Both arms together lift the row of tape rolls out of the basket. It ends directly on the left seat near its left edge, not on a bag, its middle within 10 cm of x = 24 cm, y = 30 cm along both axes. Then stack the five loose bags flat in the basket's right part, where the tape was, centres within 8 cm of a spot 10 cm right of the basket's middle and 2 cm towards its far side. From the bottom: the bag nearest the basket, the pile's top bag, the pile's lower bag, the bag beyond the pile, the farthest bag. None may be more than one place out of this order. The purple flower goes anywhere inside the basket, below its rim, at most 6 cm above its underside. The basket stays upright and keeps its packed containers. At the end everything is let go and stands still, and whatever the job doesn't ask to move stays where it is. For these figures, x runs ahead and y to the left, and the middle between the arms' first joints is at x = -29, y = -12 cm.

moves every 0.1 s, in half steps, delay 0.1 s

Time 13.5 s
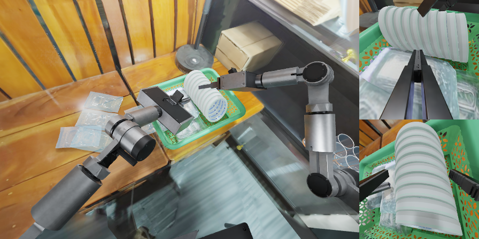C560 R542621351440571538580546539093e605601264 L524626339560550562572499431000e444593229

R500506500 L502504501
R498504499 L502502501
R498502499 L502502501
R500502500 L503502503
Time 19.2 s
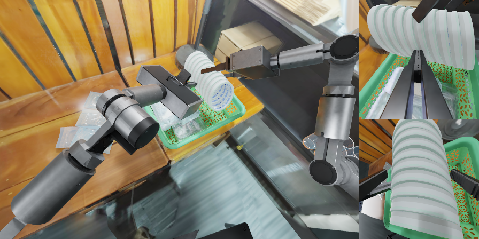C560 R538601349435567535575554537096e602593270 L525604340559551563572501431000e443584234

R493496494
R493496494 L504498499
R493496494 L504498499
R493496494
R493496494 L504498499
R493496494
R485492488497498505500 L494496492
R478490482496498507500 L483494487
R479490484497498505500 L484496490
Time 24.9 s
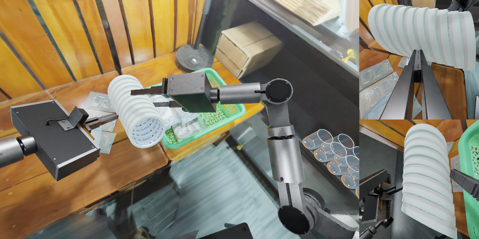C560 R486596315411542517545585527096e578600247 L469603305558551563573501432000e394597202

R483494485497498505500 L488502489
R478494482494498507500 L483502487
R474494479494498507500 L481500485
R474494481494498507500 L479500484
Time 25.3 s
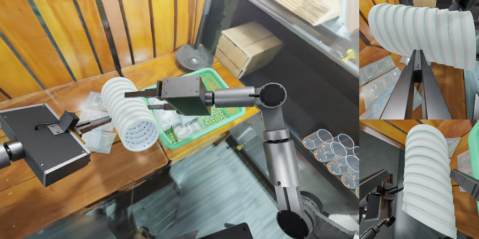C560 R482596313409539516542587526096e576600245 L465603303558551563573501432000e391596198

R474494481494498507500 L479502484
R474494479494498507500 L481502485
R476496479494498507500 L481500485
R483496485495500505500 L488500489
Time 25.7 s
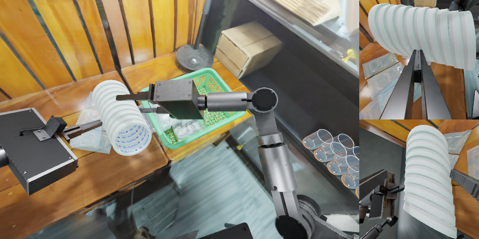C560 R478596310408536514539589525096e574600242 L460603300558551563573501432000e387595194

R483496485 L488504489
R478500482495498505500 L485506486
R476502479494498507500 L481508485
R476502479495498505500 L481508485
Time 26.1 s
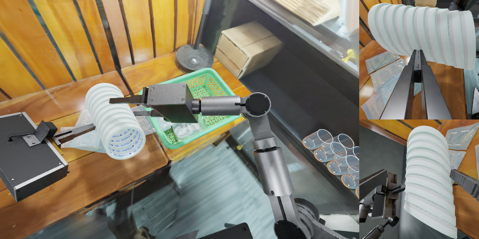C560 R474596308407534513537590523096e573600240 L456604297558551563573501432000e385594190

R474502479495498505500 L481506485
R476500481494498507500 L481506485
R476502481494498507500 L481508485
R481500485495500505500 L487506488
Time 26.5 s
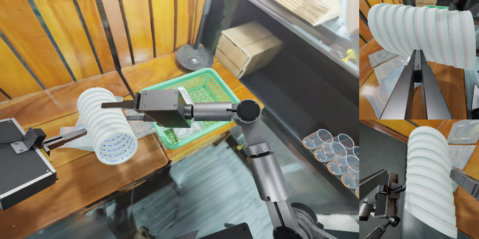C560 R469598305406532512534591522096e572600238 L451606294558551563573501432000e382593185

R482500483e506506500 L487504488
R476502479e506506502 L483506485
R474502479 L481508485
R474502479 L481508485
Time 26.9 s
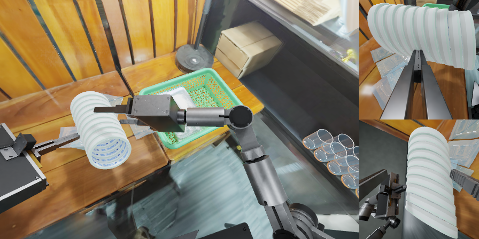C560 R465599302406531512533592522096e572601237 L447607292558551563573501432000e379592181

R474502479 L481506485
R474502479 L481506485
R474504479 L481506485
R480502482e503502505 L487506488
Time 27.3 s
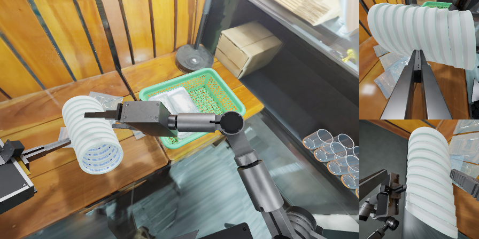C560 R461601299406531512533592522096e570601235 L442608289558551563573501432000e377591176

R480500482e506502508 L488506489
R478502482 L483506485
R474502479 L481506485
R474502479 L481506485
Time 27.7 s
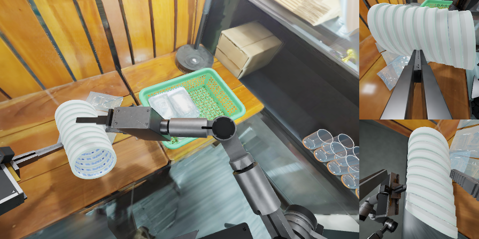C560 R456602297406531512533592522096e571601234 L438610286558551563573501432000e376589171

R474504479 L481506485
R474504479 L481508485
R474502479e500498506 L481508485
R481500485e505500512 L488506489
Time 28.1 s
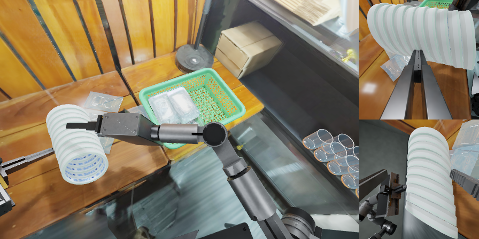C560 R451604293406531512533592522096e569600233 L433611283558551563573501432000e375588167

R481502485496498501500 L488504489
R476502479 L483506485
R476502479 L483506485
R474504479 L483506485
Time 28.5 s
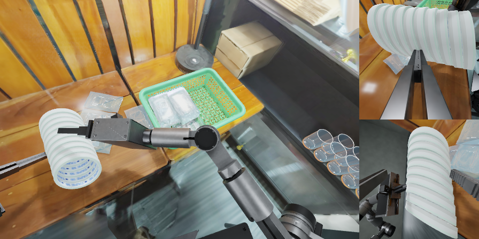C560 R447605291406531512533592522096e569600234 L429612280558551563573501432000e374588163

R474504479 L481508485
R474502479e498496506 L481508485501498498500
R474502479e500496508 L481506485
R482502483 L488506489
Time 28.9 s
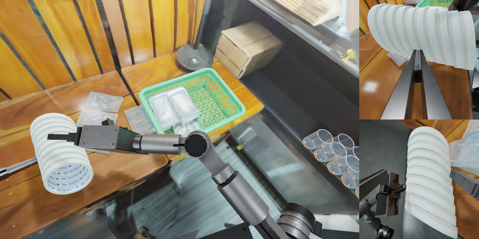C560 R442607288406531512533592522096e568599233 L424614277558551564574502432000e374587159

R482502483 L488504489
R478502482 L483504485
R474502479 L481506485
R474502479 L481508485
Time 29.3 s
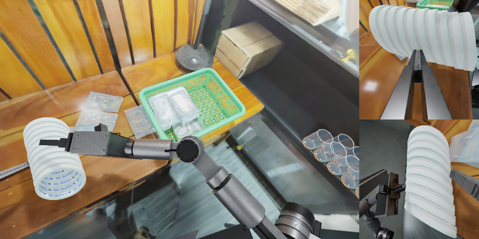C560 R438608285406531511533592521096e566598233 L420615275558551564574502432000e375588156

R476504479e496492509 L483506485
R474504479e497492512 L483506485
R476502481 L481506485
R483500487 L488504489
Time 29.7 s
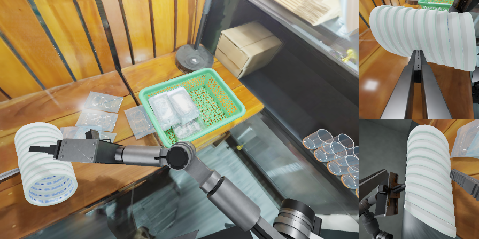C560 R433610282406531511533592522096e565596234 L415617272557551564574502432000e375588153

R483502485 L490506489
R478504482 L485510488
R476506481 L483510485
R478506482 L483510485
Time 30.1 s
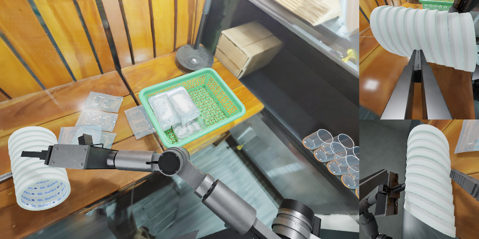C560 R429612279406531511533592522096e563594234 L411618269557551564574502433000e376589151

R485502486 L492506492
R487506488 L496510493
R485514488498498501500e494488507 L492518492
R483516485 L490522491
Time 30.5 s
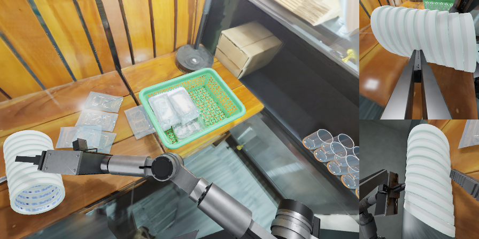C560 R426615277406531511533592522096e561592233 L407621267557551564574502433000e377590150

R488508489 L496514493
R496508493 L501512496
R497514495 L502516499
R499514498 L502516501
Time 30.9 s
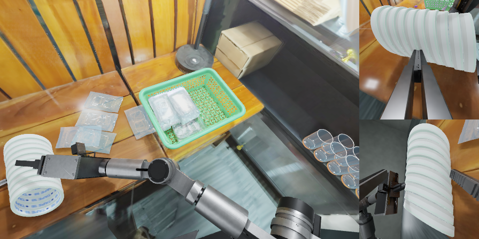C560 R425618276406531511533592522096e560590234 L406624266557551564574502433000e378592149

R501510502 L500514500
R503508505 L498508499
R503508505 L496506499
R505506505 L496504499
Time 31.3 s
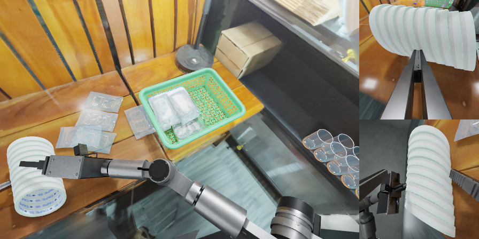C560 R425621276405531510532592521095e560590234 L406628266558551564574500432000e379593149

R506504508 L494502498
R512498509 L489498493
R516494510 L484494490
R520474511 L482474491
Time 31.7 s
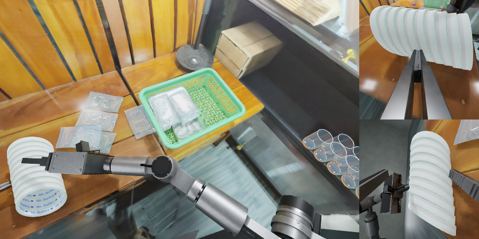C560 R427618278405529509531593521093e562592235 L404627265559550563573500432000e379592149

R526460511 L481456495
R530454510 L477426494500500500540
R532444512 L477402494500500500540
R534446513 L487396503500500500540
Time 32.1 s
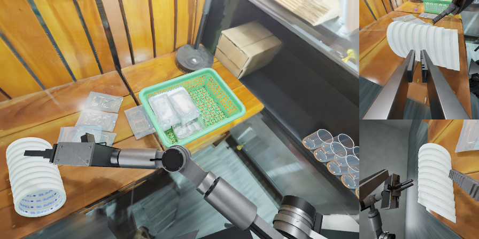C560 R432610280405529509531593520093e566596236 L400615263559550563573499432015e376588149

R534446511e523512524 L497394512500500500528
R534446511e522506528 L511396521500500500515
R534448513 L520398528
R520466509 L510442517
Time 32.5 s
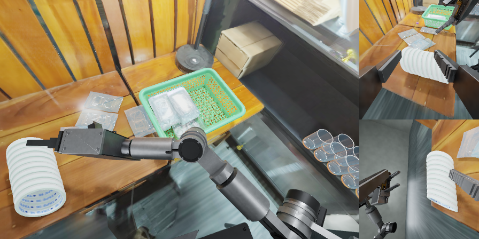C560 R439598282405530509531593520093e570598239 L400593266559550563574499432050e371579153

R505494503 L501484504
hold
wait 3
R505498503502498499500e503500505
R522496512510496494500e512500516
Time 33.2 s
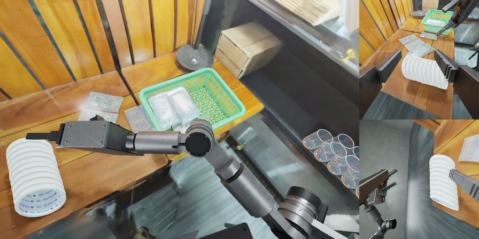C560 R441595283405530509531593521093e571598241 L402587268559550563573500432050e369574156

R545494524519494490500e525504529
R569492536527492484500e537506542
R590494542534492480500e547504551
R610498545539490475500e560504557
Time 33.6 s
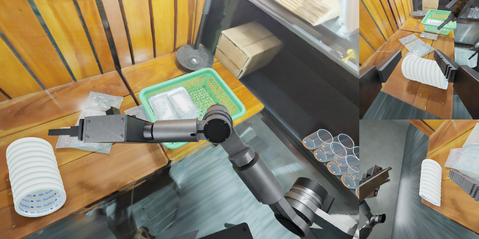C560 R453594288408537509538585536093e577599248 L402587268559550563573500432050e369574156

R625506545541490467500e565498562
R641510545545490462500e571494562
R651518541544492458500e576490559
R655522540540496457500e579488554
